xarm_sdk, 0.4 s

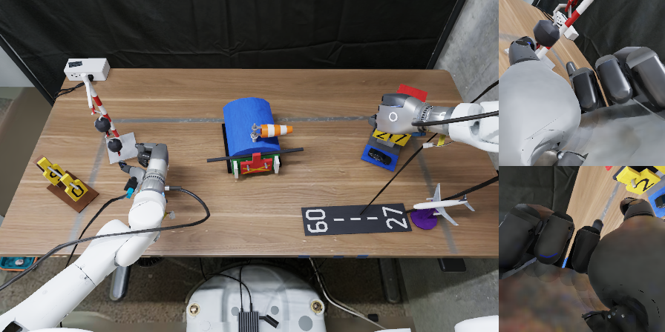R 564 -337 221, 75 -41 -52, -49 -87 -3, 33, tips -82 -142 224, -78 -183 224, -38 -138 130, -17 -140 127, 0 -150 119. L 546 362 113, 52 86 3, 86 -52 -2, 53, tips -62 139 221, -62 204 221, -22 148 125, -2 150 121, 15 159 110. Camera 22 35 869, 53 -1 -85, -2 -100 0
right.set_servo_cartesian([563.7, -337.5, 221.1, -176.8, -58.4, -32.3])
right.set_gripper_position(293)
right.move_thumb(-81.8, -141.8, 223.5)
right.move_index(-78.4, -182.6, 224.1)
right.move_middle(-38.4, -137.6, 129.7)
right.move_ring(-16.9, -139.7, 127.2)
right.move_little(-0.3, -149.5, 118.9)
left.set_servo_cartesian([546.4, 362.1, 112.7, -38.5, -88.0, -82.7])
left.set_gripper_position(478)
left.move_thumb(-62.0, 139.3, 220.7)
left.move_index(-61.7, 204.3, 221.2)
left.move_middle(-22.1, 148.5, 124.9)
left.move_ring(-1.8, 150.5, 121.3)
left.move_little(15.0, 158.7, 110.4)

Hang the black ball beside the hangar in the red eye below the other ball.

right.set_servo_cartesian([563.7, -337.7, 221.2, -176.6, -58.4, -32.4])
right.set_gripper_position(313)
right.move_index(-78.3, -182.3, 224.1)
right.move_little(-0.3, -149.7, 118.8)
left.set_servo_cartesian([518.3, 330.5, 118.5, -45.7, -88.1, -75.8])
left.set_gripper_position(503)
left.move_thumb(-61.8, 139.7, 220.6)
left.move_index(-61.4, 203.7, 221.2)
left.move_middle(-22.1, 148.4, 125.0)
